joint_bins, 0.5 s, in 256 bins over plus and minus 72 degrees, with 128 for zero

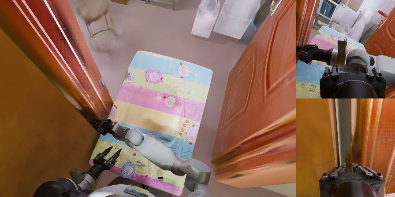R joints -30 92 -60 63 36 -3 -8, 346 379 93, 14 91 -38, 99 -15 -2, 16. L joints 149 -84 -38 -141 -35 2 13, 227 176 241, 87 -25 -42, -1 -87 49, 55. Camera 108 -29 1329, 35 12 -93, 32 -95 0

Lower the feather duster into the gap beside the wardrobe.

128 128 128 128 128 129 128 81 128 128 128 128 128 128 128 140
